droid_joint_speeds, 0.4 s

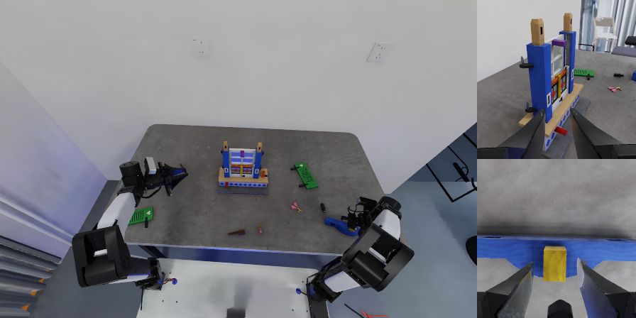R joints -43 85 54 -43 -9 -27, 234 -489 72, 25 -6 -97, -26 -97 0, 38. L joints 17 78 47 1 76 30, 342 229 243, 49 -86 -14, -87 -49 1, 22. Camera -105 -5 890, 64 3 -77, 5 -100 1

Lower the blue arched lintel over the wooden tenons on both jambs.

[0.01, 0.05, -0.04, 0.10, 0.00, 0.01, 0.57, 0.00, 0.00, 0.00, 0.00, 0.00, 0.00, 0.74]
